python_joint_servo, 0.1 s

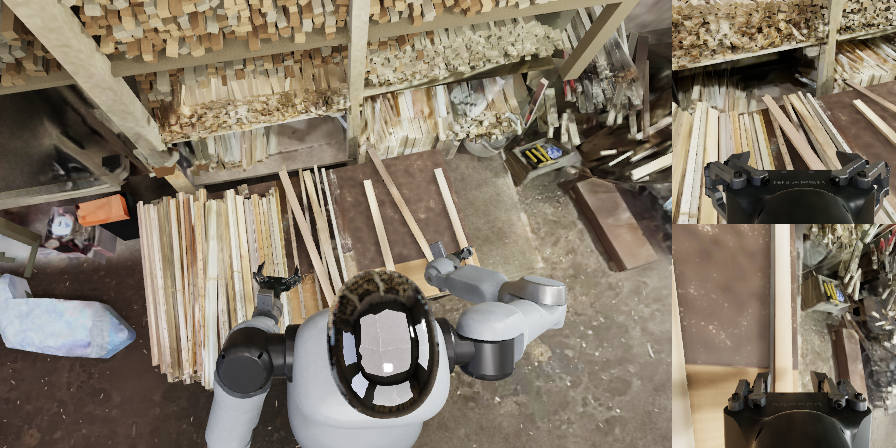R joints -44 47 -54 73 70 -22 60, 372 -435 38, 44 -54 -72, 12 -75 64, 48. L joints 123 -73 -31 -125 -12 15 -4, 302 226 267, 82 -11 -57, -15 -99 -2, 102. Camera -37 49 1579, 33 0 -94, -5 -100 -1
right.servo_j([-0.772, 0.821, -0.944, 1.278, 1.217, -0.387, 1.052])
right.gripper.move(0.048)
left.servo_j([2.144, -1.274, -0.547, -2.173, -0.213, 0.254, -0.064])
left.gripper.move(0.102)

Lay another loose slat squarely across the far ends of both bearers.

right.servo_j([-0.766, 0.783, -0.930, 1.361, 1.242, -0.419, 1.069])
